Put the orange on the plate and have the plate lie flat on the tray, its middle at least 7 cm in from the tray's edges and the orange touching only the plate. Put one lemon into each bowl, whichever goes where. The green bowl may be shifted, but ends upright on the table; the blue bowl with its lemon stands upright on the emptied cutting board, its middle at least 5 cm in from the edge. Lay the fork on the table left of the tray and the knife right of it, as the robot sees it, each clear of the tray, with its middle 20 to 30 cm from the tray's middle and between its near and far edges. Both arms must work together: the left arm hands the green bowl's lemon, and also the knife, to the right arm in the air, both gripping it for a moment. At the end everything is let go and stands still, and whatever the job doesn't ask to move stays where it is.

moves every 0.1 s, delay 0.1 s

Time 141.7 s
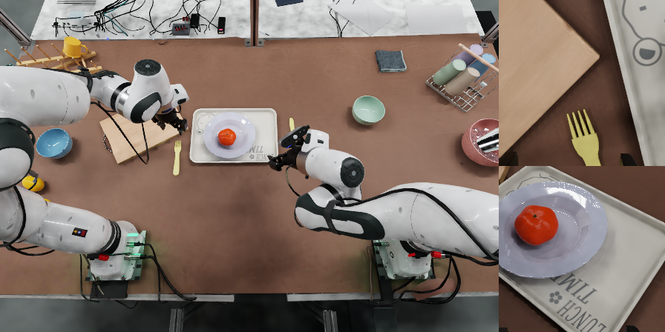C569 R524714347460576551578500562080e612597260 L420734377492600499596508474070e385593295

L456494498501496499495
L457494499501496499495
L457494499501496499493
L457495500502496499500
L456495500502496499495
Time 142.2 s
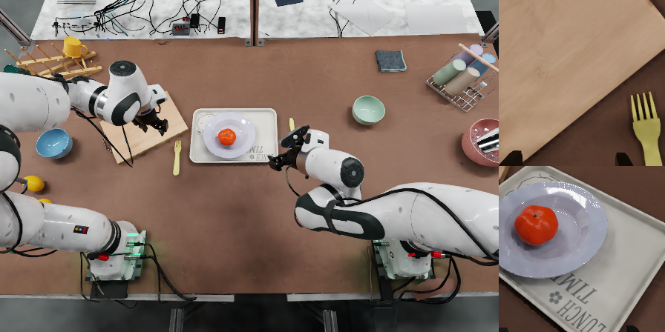C569 R524714347460576551578500562080e612597260 L403734375491600498598509482064e382592289

L455495501502496499500
L454494501502496500495
L454494502502497500500
L453494502502497501500
L452495502502498501500
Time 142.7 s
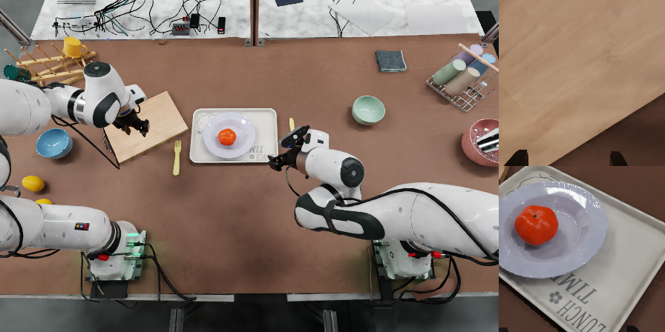C569 R524714347460576551578500562080e612597260 L385733373491600497599508491058e379591285

L451495502502498502495
L451495502503498502495
L451495503503497502493
L450494503502497502500
L450494502502498502495
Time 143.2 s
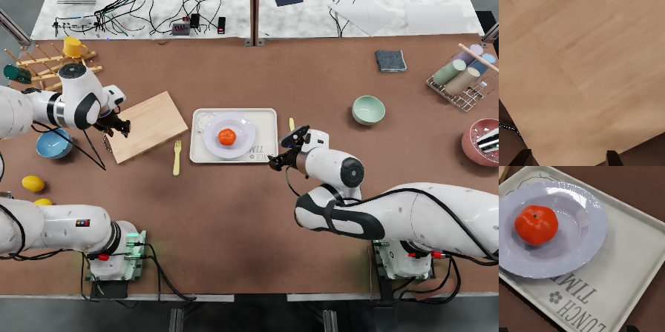C569 R524714347460576551578500562080e612597260 L368733372490599497600510499051e376591283

L449494503502498502500
L449495503502498502495
L449495503502498503500
L448495503502498503500
L448495504502497503500
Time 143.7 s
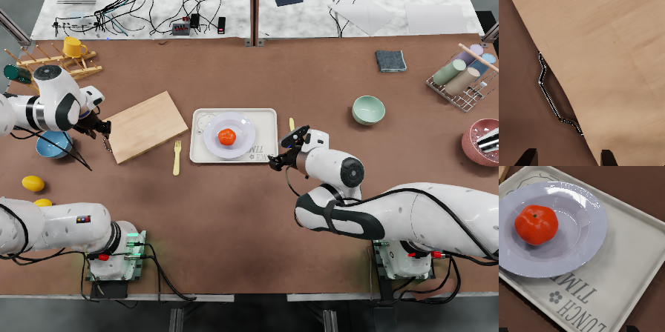C569 R524714347460576551578500562080e612597260 L350733370489599497599511506045e373591283

L447495505501497502495
L446495506501498502495
L444495508501498503493
L445497509501498503500
L457499511500499503500
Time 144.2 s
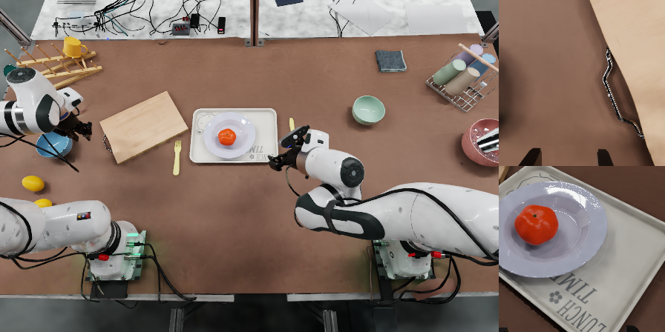C569 R524714347460576550578500562080e612597260 L334731367488599498598512514039e371591282

L460501511499500503500
L463503512499500503500
L463503512499500503500
L464504512499501503500
L467503512499501503500
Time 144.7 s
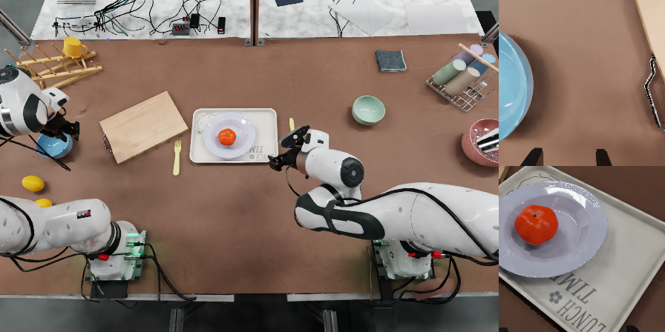C569 R524714347460576551578500562080e612597260 L324730366488599498597513519038e369591283

L470503511499502503500
L473503511499502503500
L474503511499502503500
L474503511499502503500
L474503511499502503500
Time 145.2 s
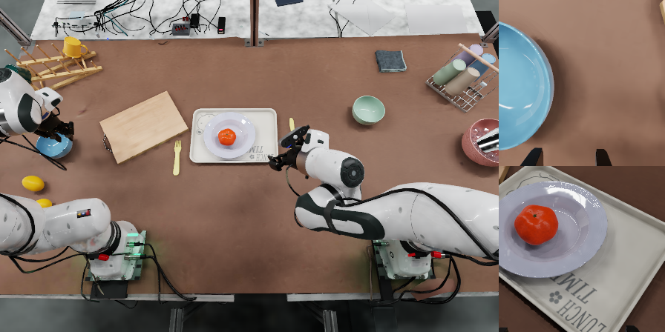C569 R524714347460576551578500562080e612597260 L319730366487599498597513521038e368591284

L475503511498502503500
L478503511498503503500
L481503511498503502500
L483503511498503502500
L483503510499503502500
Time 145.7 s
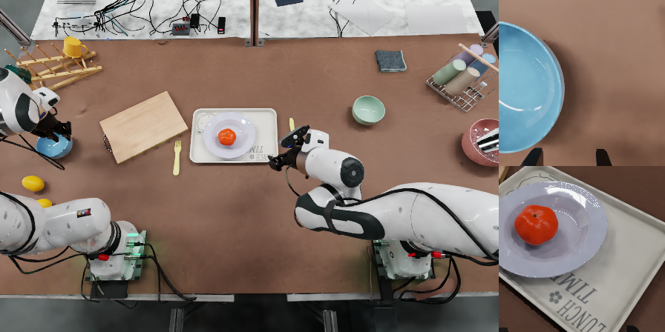C569 R524714347460576551578500562080e612597260 L316730366487599498597514522038e368591286

L484502510499503502500
L486503509499503502500
L490503508
L496502506
L500501503
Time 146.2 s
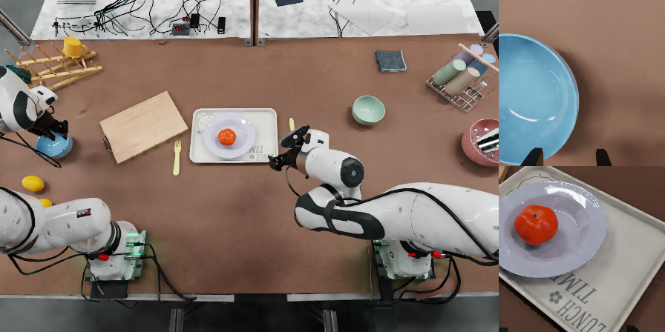C569 R524714347460576551578500562080e612597260 L312731368485599497597515520038e366592289

L503499501
L503498499
L503497499
L502497498
L502497498
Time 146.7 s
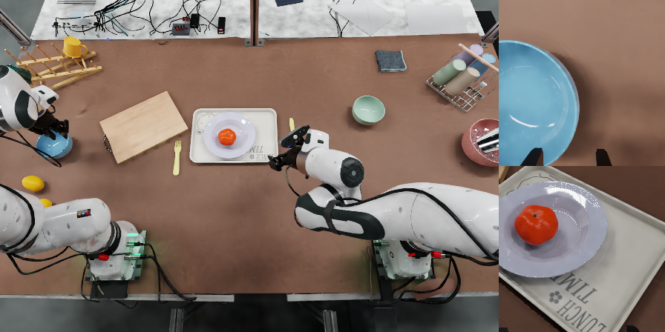C569 R524714347460576551578500562080e612597260 L312732369485599497597516519038e366593290

L502497498
L502497498
L502497498
L502498498
L502498498
L503499497
L503500497
L502500497
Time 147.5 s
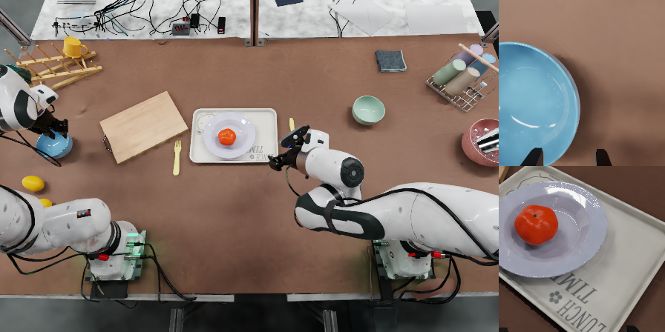C569 R524714347460576551578500562080e612597260 L312731369484599497597516519038e366592290

L502500498
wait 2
L498507505
L495514510
L492526515
L490536519
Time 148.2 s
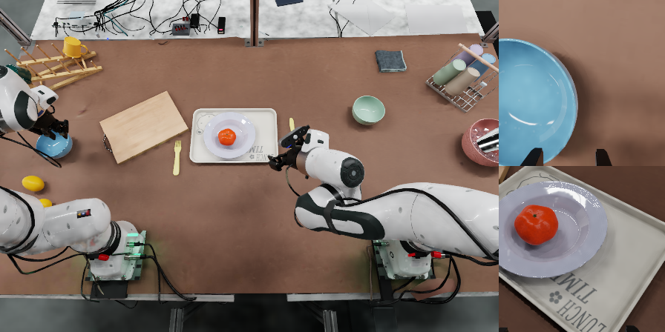C569 R524714347460576551578500562080e612597260 L312731369485599498597516519038e366592290

L490535518
L489537517
L488534516
L489531515
L489529514
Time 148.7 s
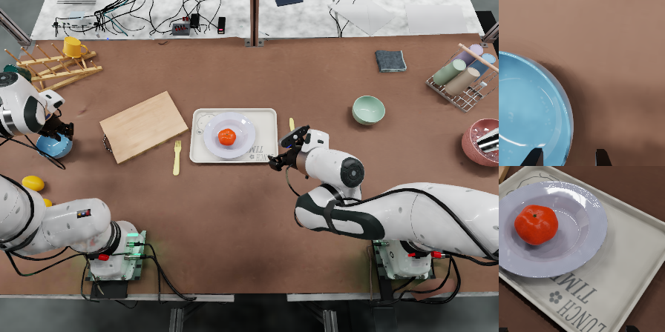C569 R524714347460576551578500562080e612597260 L311740371484599498597516517038e364595298

L491523513
L491521512499497499500
L492519511500497499500
L492519510500497499500
L493520509500497499500
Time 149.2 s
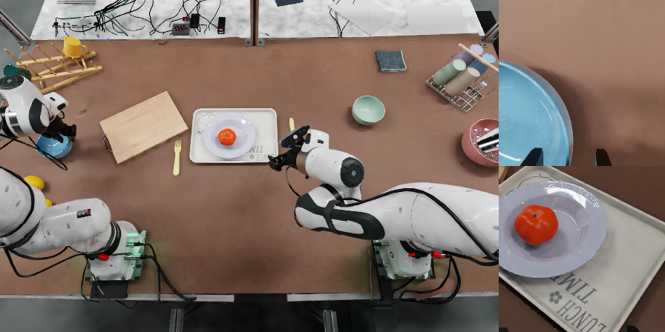C569 R524714347460576551578500562080e612597260 L310745372484599497597517517038e362597303

L492521509500497499500
L492521509500497499500
L493518509500497499500
L493516509500497499500
L493513509500497499500
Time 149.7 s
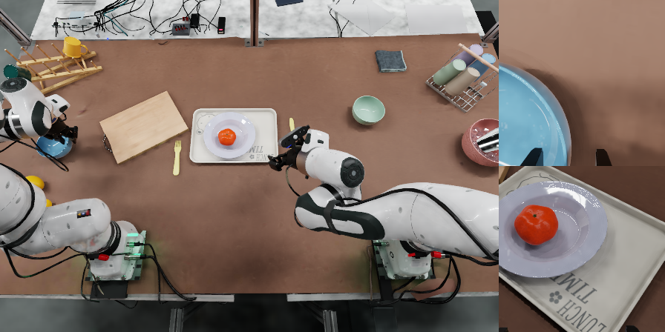C569 R524714347460576551578500562080e612597260 L309748372484599497597517516038e362598305

L493512509500497499500
L494512509500497499500
L494512509500497499500
L494512508500497499462
L496510505500498499462
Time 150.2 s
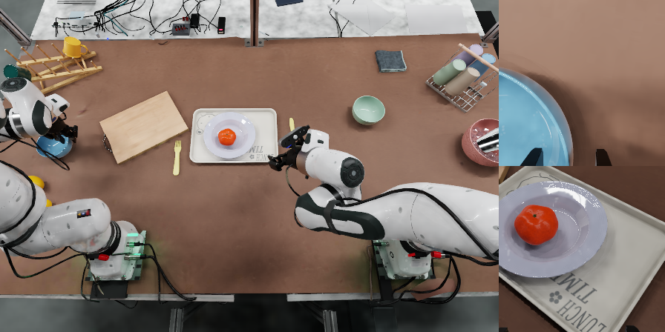C569 R524714347460576551578500562080e612597260 L308749373484599497597516519038e361599307

L498507503500500499463
L501503501500501499478
L502499500500501499493
L502497499500501500495
L502497499500501500495
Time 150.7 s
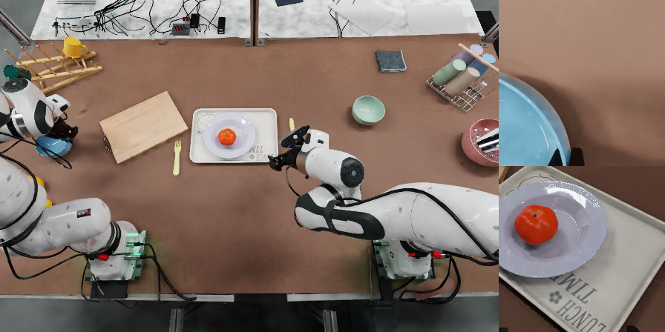C569 R524714347460576551578500562080e612597260 L307751374484599497597516521005e360601310

L502497499500501500495
L502497499
L502497499
L502497499
L502497499
L502497499
L502497499
L502497499
L502498499
L501498499
L501498498
L500498498
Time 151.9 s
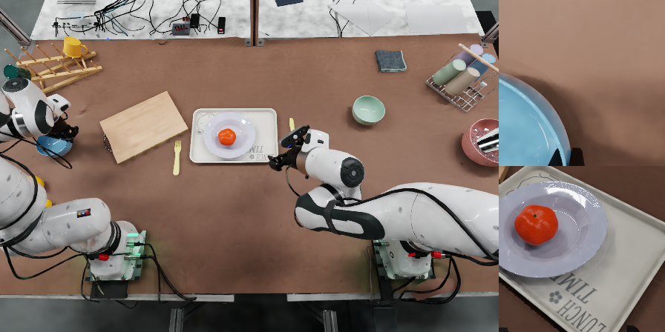C569 R524714347460576551578500562080e612597260 L308751375485599497597516520005e360601310

L500498498
L499498497
L499498497
L500499497
L500499496
L500500496
L500500497
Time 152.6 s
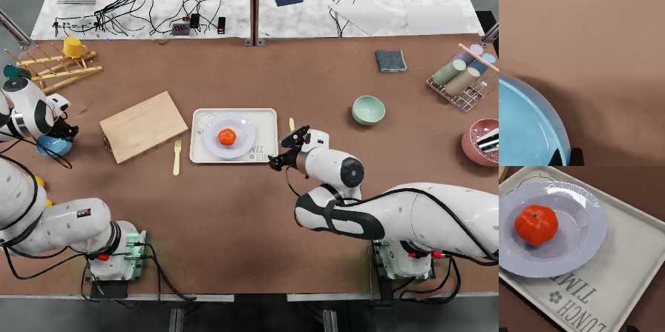C569 R524714347460576550578500562080e612597260 L308751375485599497597516520005e360601310

L499500498
hold
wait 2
L500490500
L501480500
L510471503
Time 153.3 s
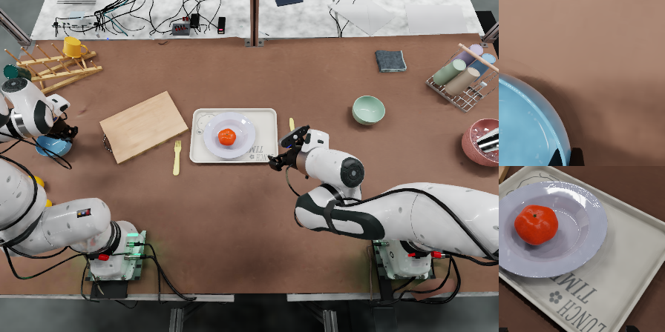C569 R524714347460576550578500562080e612597260 L308750374485599497597516520005e360600309

L519465507
L532469510
L543475512
L549483514
L550489514
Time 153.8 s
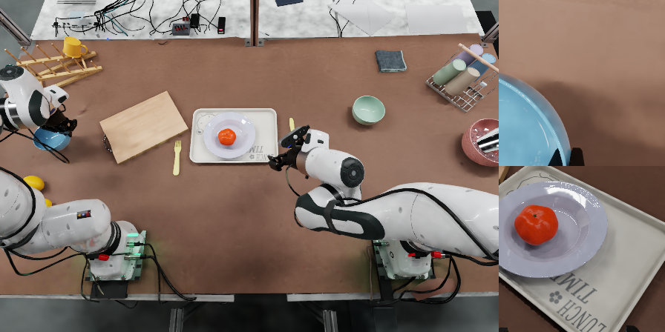C569 R524714347460576550578500562080e612597260 L315739376485599497597516519005e364596301

L549493514
L548496515
L547497515
L547498515
L547498515
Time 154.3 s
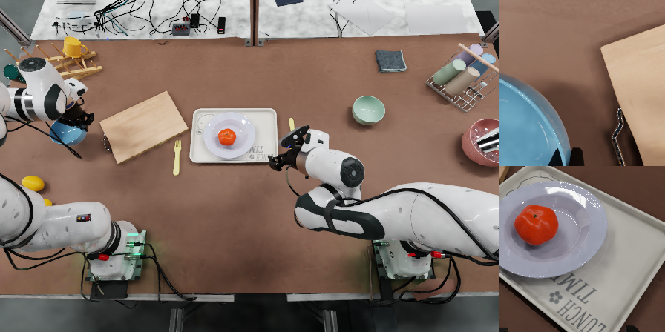C569 R524714347460576551578500562080e612597260 L333737381485599497597515519005e369594298

L548498515
L548498516
L547498517
L547498518
L547498519
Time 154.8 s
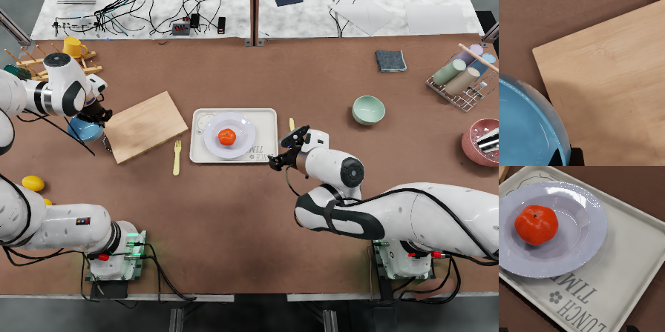C569 R524714347460576551578500562080e612597260 L350736385485599497597515519005e372594298

L547498521
L548499522
L549500523
L549502523
L550505524
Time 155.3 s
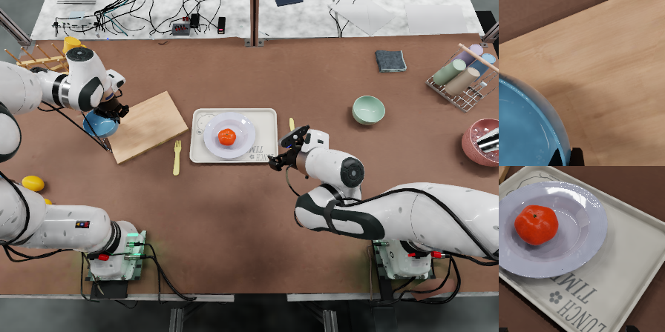C569 R524714347460576550578500562080e612597260 L366734389484599498597516518005e376594299

L551508524
L553511525
L554513525
L553516525498498498495
L550517524498498498495
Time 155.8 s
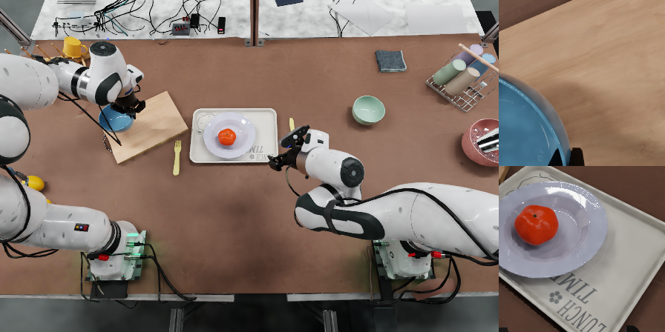C569 R524714347460576550578500562080e612597260 L381733394483599499597517518005e379595302

L542517521498497498495
L533522518498497498495
L526526515498497498495
L521528513499497498495
L520527513499497498495
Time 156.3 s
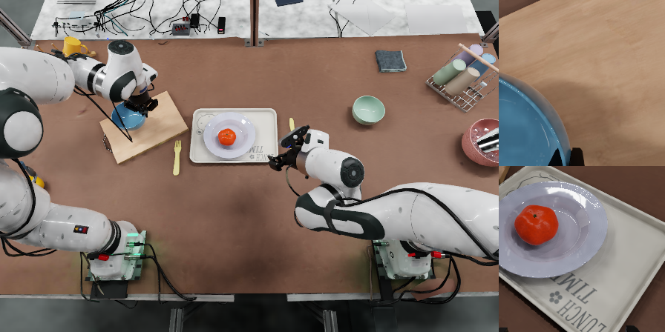C569 R524714347460576550578500562080e612597260 L391737397483599498597517518005e382598307

L519523513500497498495
L517521514
L516521513
L515521513
L514522513
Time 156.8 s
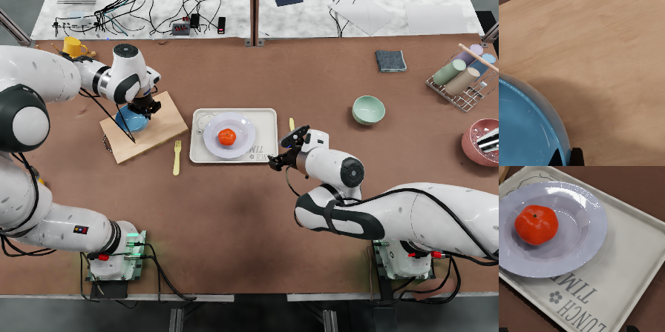C569 R524714347460576550578500562080e612597260 L392741397483599496597517519005e382599311

L514521513
L513518513
L513515513
L513513513
L512512513
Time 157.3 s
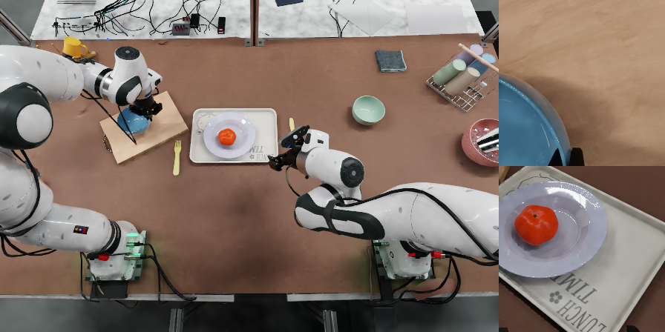C569 R524714347460576550578500562080e612597260 L393743397484599496597517519005e383601313

L511512511501499499525
L507511507500500500525
L503507504500500500525
L500503501500500500514
L498499500
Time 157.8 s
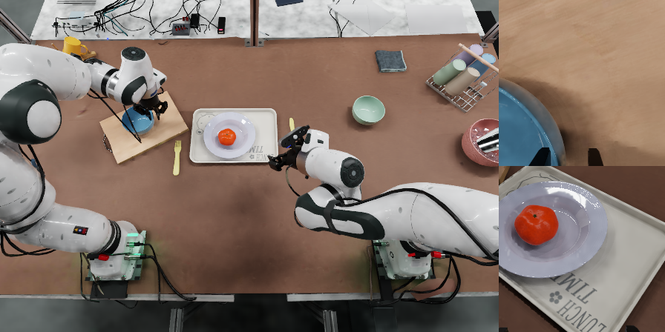C569 R524714347460576550578500562080e612597260 L396747401485599497597516520029e384603317

L498497498
L497496498
L498496498
L498496498
L499496498
L499496497
L499497497
L499497497
L499498496
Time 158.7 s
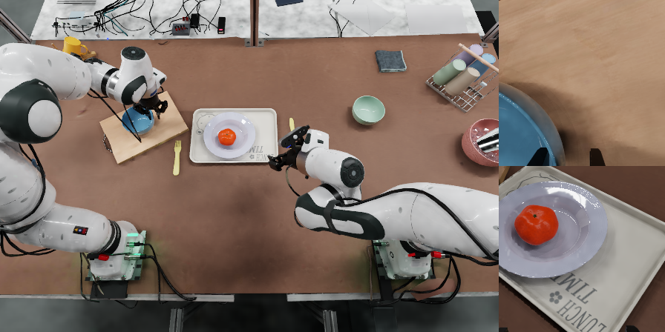C569 R524714347460576550578500562080e612597260 L396747401485599497597515520030e384603317

L499500496
L499500495
L499501496
L499500498
hold
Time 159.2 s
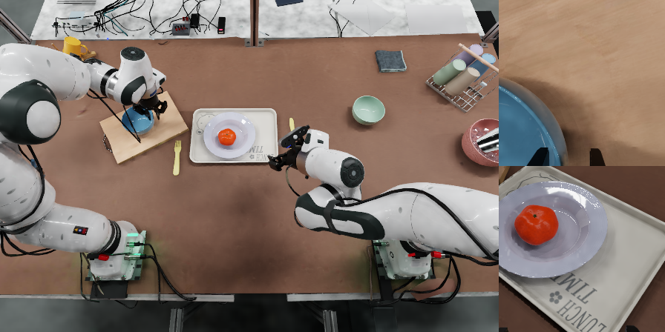C569 R524714347460576550578500562080e612597260 L396747400485599497597516520030e384602316

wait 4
L500490500
L500480500500499500500
L496467498
L492458494499498500500
L485457487499496499500
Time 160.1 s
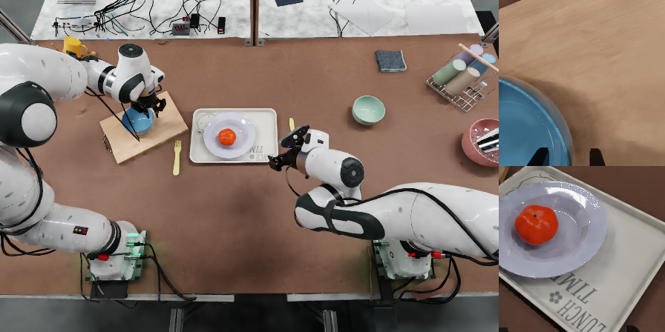C569 R524714347460576550578500562080e612597260 L395741401484599498596516521030e383601313

L478460481499495498500
L471470474499492496505
L468478470499490495505
L466486468499489495508
L466490467499488495500
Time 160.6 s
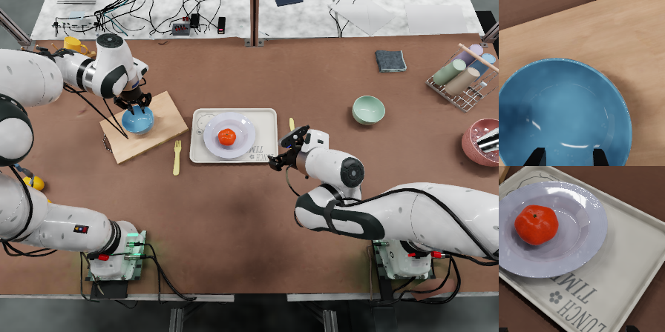C569 R524714347460576550578500562080e612597260 L384729396483599498594517528035e380595301

L467494468499489495506
L468496469500489495500
L468498471501489494506
L469499473502489494500
L468500474502490494506
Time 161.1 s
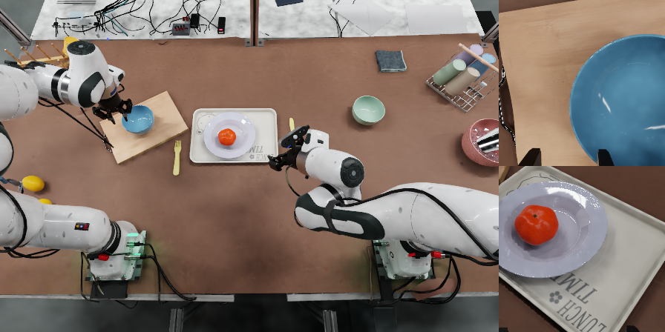C569 R524714347460576550578500562080e612597260 L369727384485599495590516541042e376592291

L468500474502490495500
L468500475502490495506
L468500476503490495500
L467500476503490495506
L465500476503491495500
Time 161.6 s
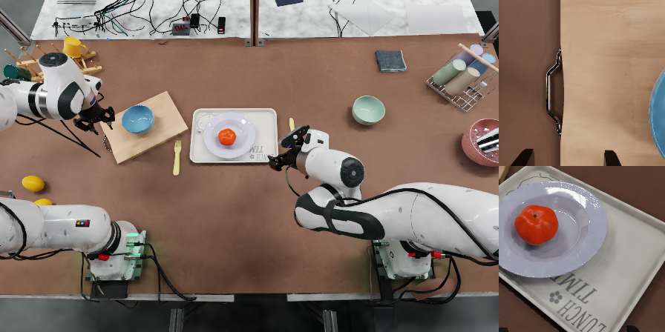C569 R524714347460576550578500562080e612597260 L355728374488599495584513552050e374591283

L465499477503491496506
L464499477503491496500
L464499478503490496506
L463499478503490497500
L462499478503490497506
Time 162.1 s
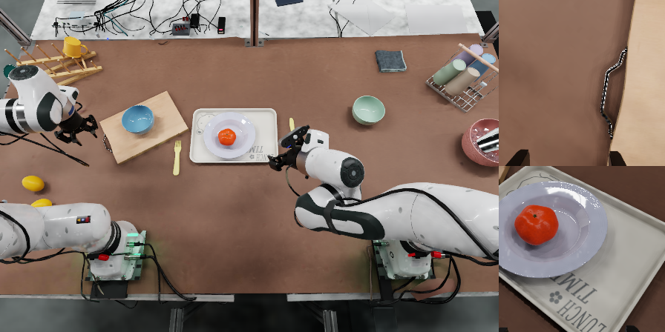C569 R524714347460576550578500562080e612597260 L340729363492599495577510562057e372590277

L461498478503491498500
L461498478503491498506
L460498478503491498500
L459498477503491499506
L458498477503491499500
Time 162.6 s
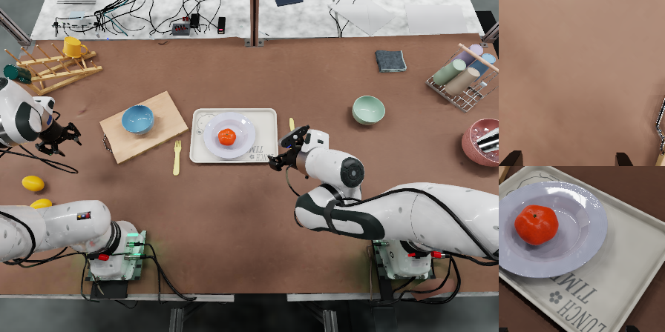C569 R524714347460576550578500562080e612597260 L326730354495600495569507572064e370590273

L457498477503492499506
L457498477503492499500
L456499477503491500505
L456499478502491500500
L455499478502491500506
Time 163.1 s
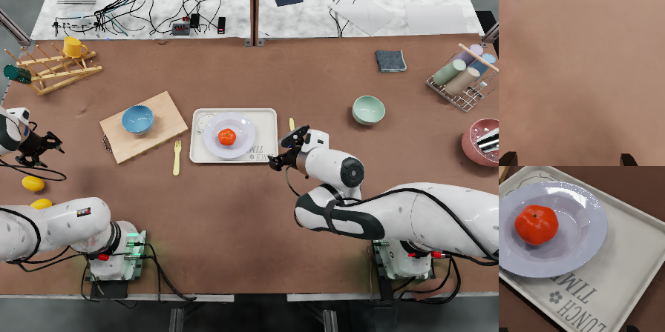C569 R524714347460576550578500562080e612597260 L312731344497600497560504580071e368590271

L454500478502491500500
L451500479501491500506
L451500481501491499500
L459500488500493500500
L462502491500494499500
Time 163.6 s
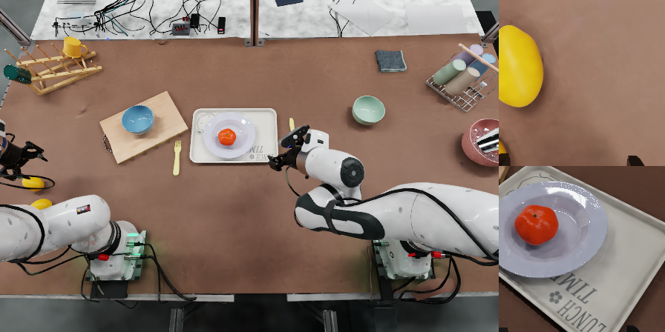C569 R524714347460576550578500562080e612597260 L300730333498600499551501586079e367591269

L466504493500494499500
L466504494500494499500
L467504494499495499500
L469504496499495499505
L472504497499496499505
